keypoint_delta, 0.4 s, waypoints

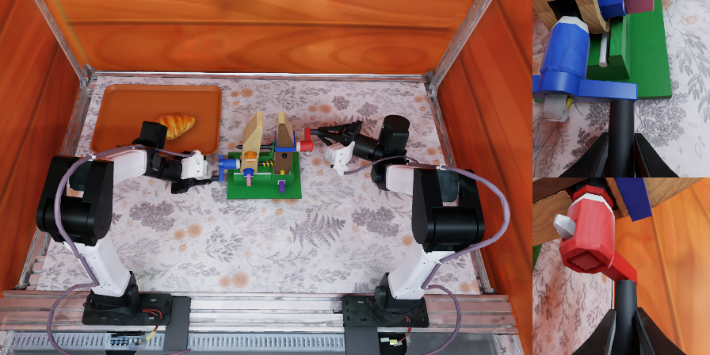R 166 794 564, -85 17 49, 1 -94 35, 14. L -136 901 482, 74 66 14, 2 18 -98, 15. Camera 957, 2 88 48, 100 -3 0

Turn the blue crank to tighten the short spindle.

R500500500500486504499513495 L503507501503493507504500478
